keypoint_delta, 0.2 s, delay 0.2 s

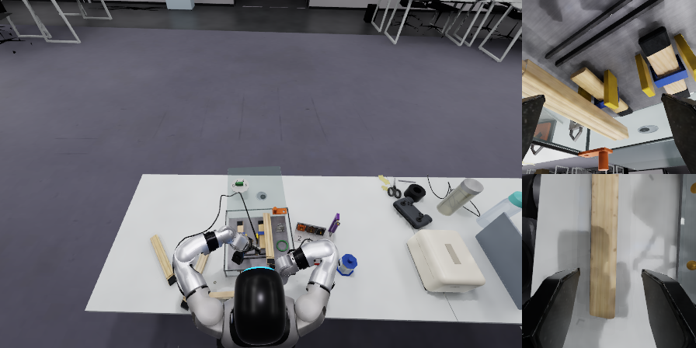R -7 965 242, -46 89 -2, -7 -1 100, 41. L -32 920 389, 17 94 29, -86 0 51, 80. Camera 1027, 1 76 65, 100 -2 0

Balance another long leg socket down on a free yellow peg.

R502502496499499502499500493 L500500500504500498496500502
